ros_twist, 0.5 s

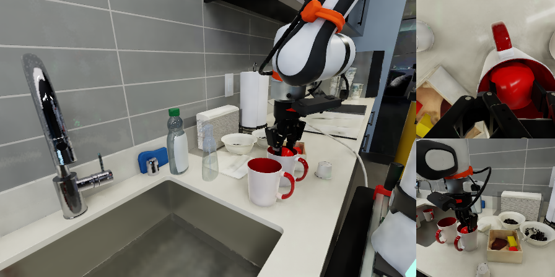R 308 -98 264, 1 -2 -100, 34 94 -1, 45. Camera 94 462 519, 64 -69 -33, -74 -67 -4

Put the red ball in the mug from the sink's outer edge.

twist: {linear: {x: 0.000, y: -0.001, z: -0.001}, angular: {x: 0.00, y: 0.00, z: 0.00}}
gripper: {position: 0.005}
